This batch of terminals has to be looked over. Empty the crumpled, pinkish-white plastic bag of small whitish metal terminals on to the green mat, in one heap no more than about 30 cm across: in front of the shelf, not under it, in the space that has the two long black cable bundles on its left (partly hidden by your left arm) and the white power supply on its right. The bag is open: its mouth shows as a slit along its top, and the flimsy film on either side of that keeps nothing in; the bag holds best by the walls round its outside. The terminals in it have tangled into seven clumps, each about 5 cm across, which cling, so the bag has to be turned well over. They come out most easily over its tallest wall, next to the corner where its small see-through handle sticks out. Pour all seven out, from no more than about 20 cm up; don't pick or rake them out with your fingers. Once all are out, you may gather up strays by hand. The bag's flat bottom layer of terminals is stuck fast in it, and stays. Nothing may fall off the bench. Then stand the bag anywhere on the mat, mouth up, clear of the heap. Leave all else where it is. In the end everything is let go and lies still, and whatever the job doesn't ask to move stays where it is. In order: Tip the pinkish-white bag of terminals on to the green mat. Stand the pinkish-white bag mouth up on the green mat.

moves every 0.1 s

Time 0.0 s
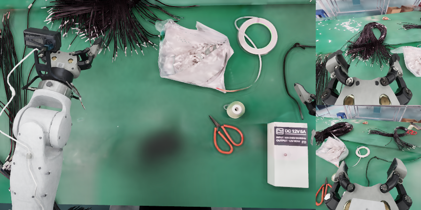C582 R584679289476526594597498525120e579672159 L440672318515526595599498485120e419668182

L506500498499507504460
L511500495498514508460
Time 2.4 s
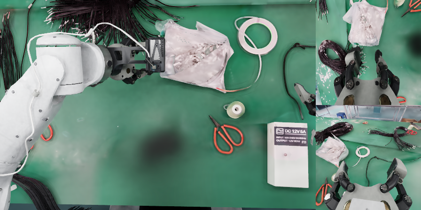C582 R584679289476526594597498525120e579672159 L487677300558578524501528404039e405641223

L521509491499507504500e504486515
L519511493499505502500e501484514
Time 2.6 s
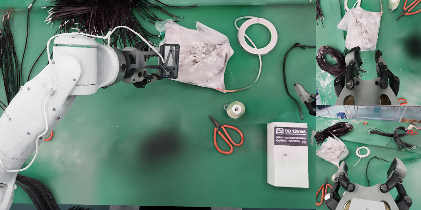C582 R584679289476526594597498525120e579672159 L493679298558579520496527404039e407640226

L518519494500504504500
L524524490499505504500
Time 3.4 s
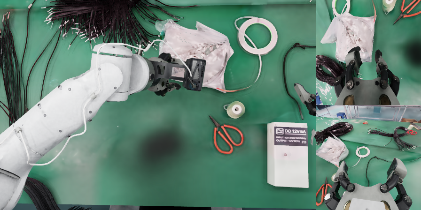C582 R584679289476526594597498525120e579672159 L505690294555582516488526404039e412637231

L507508496499501500500e502492506
L506507497e500489507
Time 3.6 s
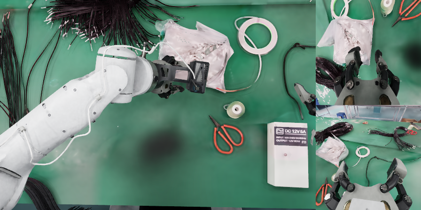C582 R584679289476526594597498525120e579672159 L507692293555582514488525404039e413636232

L502506500
L502506499
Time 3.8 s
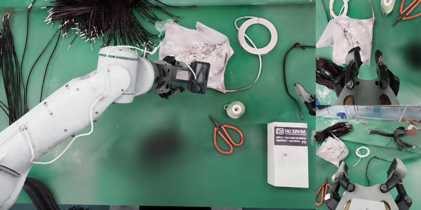C582 R584679289476526594597498525120e579672159 L507693293555582515488525404039e413635233

L505506498500501501500
L504504498
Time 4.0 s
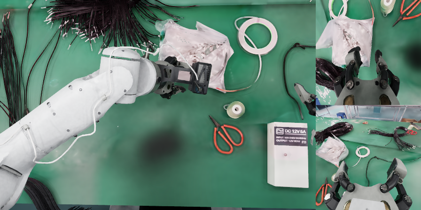C582 R584679289476526594597498525120e579672159 L508694292554583514487525404039e414635233

L502502498e500494504
Le498493503
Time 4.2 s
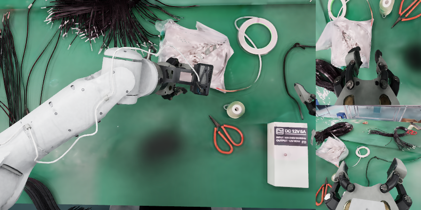C582 R584679289476526594597498525120e579672159 L508694292555583514487525404039e414635233

L498501501
hold
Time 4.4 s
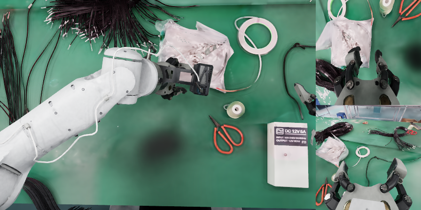C582 R584679289476526594597498525120e579672159 L508694292554583514487525404039e414634234

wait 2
L503513501501499500500
L506525501501498500500
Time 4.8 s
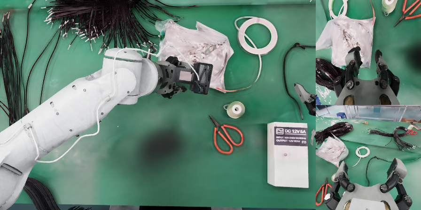C582 R584679289476526594597498525120e579672159 L509697293554582516488527404039e415635234

L506523496
L506519497
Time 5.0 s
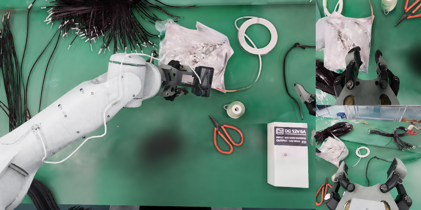C582 R584679289476526594597498525120e579672159 L510701293554583516488526404039e416637233

L506518500
L505519498
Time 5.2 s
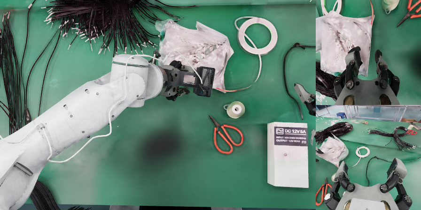C582 R584679289476526594597498525120e579672159 L511704293554582516488526404039e418638233

L504515499e506499503
L503512499e506497504
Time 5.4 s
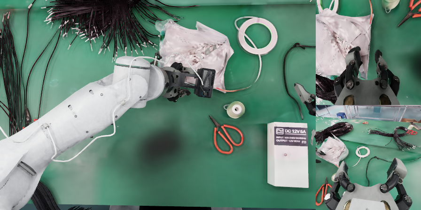C582 R584679289476526594597498525120e579672159 L511707293554582516489526404039e419638234

L502509501
L503508501
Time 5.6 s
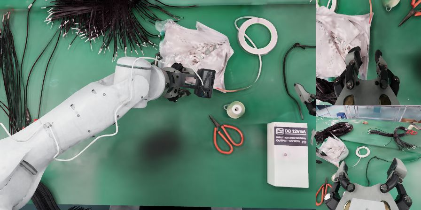C582 R584679289476526594597498525120e579672159 L512709293554583516488526404039e420638234

L503507500
L503508500
